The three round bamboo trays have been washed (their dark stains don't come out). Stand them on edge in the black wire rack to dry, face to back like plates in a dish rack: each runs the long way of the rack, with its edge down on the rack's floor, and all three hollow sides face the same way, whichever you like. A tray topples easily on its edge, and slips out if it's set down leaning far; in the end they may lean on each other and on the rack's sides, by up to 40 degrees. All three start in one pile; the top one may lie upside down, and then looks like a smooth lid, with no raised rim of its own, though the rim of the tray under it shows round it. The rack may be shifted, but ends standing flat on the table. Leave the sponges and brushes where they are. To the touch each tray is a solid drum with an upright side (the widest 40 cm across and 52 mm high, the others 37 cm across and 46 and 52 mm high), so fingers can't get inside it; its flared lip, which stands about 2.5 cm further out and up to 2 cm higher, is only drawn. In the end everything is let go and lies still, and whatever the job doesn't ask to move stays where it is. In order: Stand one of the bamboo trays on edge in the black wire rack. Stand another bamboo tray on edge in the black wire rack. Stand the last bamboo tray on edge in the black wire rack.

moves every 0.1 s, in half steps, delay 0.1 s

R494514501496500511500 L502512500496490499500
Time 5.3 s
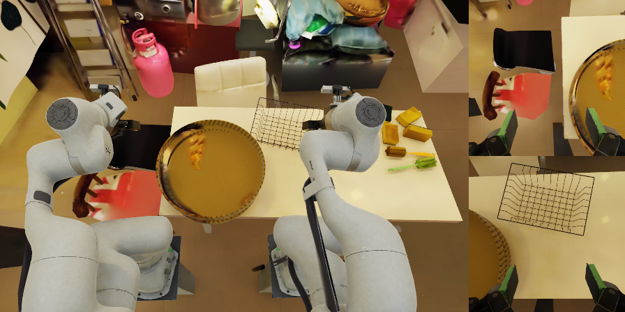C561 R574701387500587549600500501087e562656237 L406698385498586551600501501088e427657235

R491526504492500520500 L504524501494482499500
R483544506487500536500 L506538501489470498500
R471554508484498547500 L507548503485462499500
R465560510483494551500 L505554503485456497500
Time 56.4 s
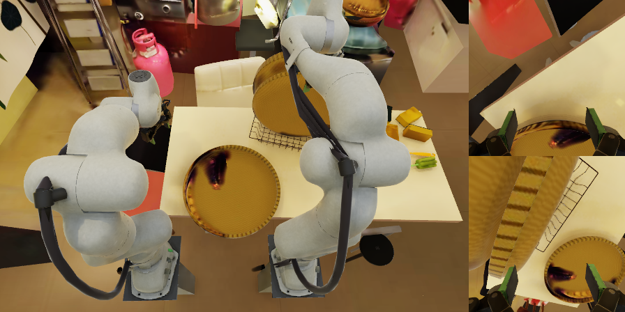C561 R561701436499600497537497407088e562632319 L422750411496600501555502584087e427629304

R462510449489444488500 L441452528498506490500
R464512449488444484500 L440456526496506491500
R466514450488446482500 L442458523496506491500
R469516454488446482500 L442460523496506493500
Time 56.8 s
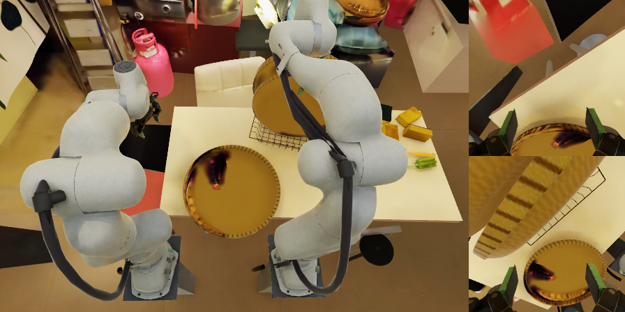C561 R554704434502600494561493421088e561632319 L412743413496600501555501584087e426629304

R481508459490462484500 L459472519496506493500
R485508462490464484500 L463476518496506493500
R490506465492468483500 L465480516496506493500
R488506466492468483500 L463482517496506493500
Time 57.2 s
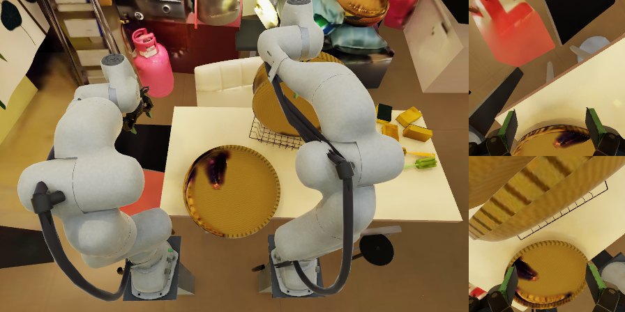C561 R549708431508599491576489436088e559632319 L406739415497600501555501584087e425629304

R493504469493476485500 L469486515497506495500
R493502471495478485500 L473488516497508495500
R498500472495480485500 L477492515497508495500
R498500472495480485500 L477492515497508495500
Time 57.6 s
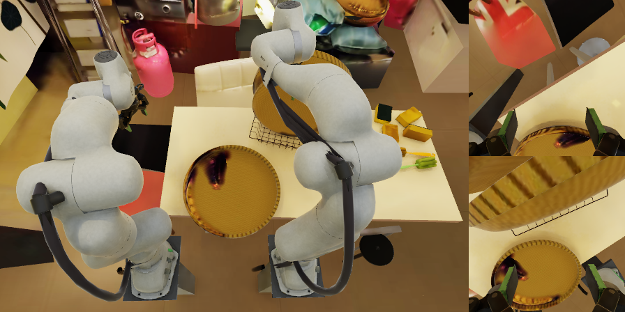C561 R546710430512599490583485446088e558632319 L402736416497600502554500584087e424629304

R498500472497480484500 L474492514495508495500
R498500472497480484500 L472494514495508495500
R496500474497482484500 L472494514495508495500
R499496476497486486500 L475496516495506495500
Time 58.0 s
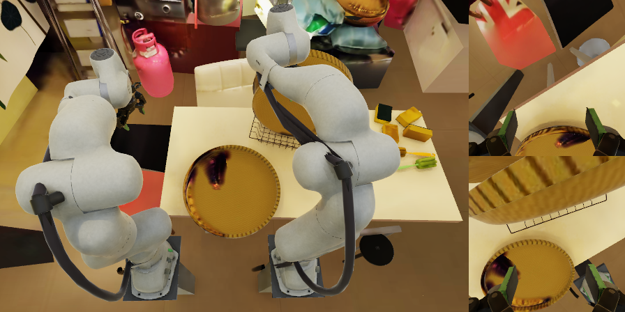C561 R545712429515598490587482454088e558632319 L400734416497600502555500584087e424629304

R503492479499490488500 L481500515495506495500
R508490482499494488500 L485504514495508495500
R510488481499496488500 L487506515495508495500
R510488481500496490500 L489506515495508495500
